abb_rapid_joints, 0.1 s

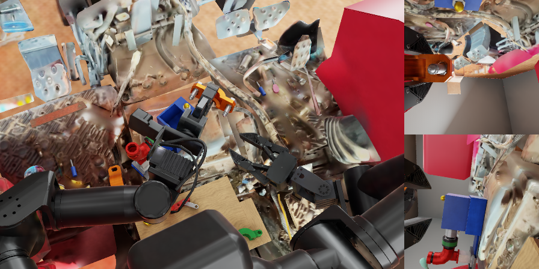R joints 30 -109 35 -129 141 48 42, 362 -240 242, 85 49 -18, -52 84 -15, 44. L joints 99 165 80 -119 152 -60 23, 485 -216 326, 68 -68 -29, 9 -31 95, 38. Camera 7 4 1167, 41 -16 -90, -38 -93 0
T_ROB_R: MoveAbsJ [30.0,-109.3,35.2,-129.2,141.5,47.7,41.7], vmax, fine, tool0;
T_ROB_R: g_MoveTo 44.0;
T_ROB_L: MoveAbsJ [99.3,165.4,79.6,-119.3,151.6,-60.2,22.7], vmax, fine, tool0;
T_ROB_L: g_MoveTo 37.9;

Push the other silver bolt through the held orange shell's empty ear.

T_ROB_R: MoveAbsJ [32.3,-107.3,35.1,-127.7,133.8,54.2,34.3], vmax, fine, tool0;
T_ROB_R: g_MoveTo 47.1;
T_ROB_L: MoveAbsJ [106.5,167.0,81.4,-120.8,149.7,-67.7,17.7], vmax, fine, tool0;
T_ROB_L: g_MoveTo 0.0;
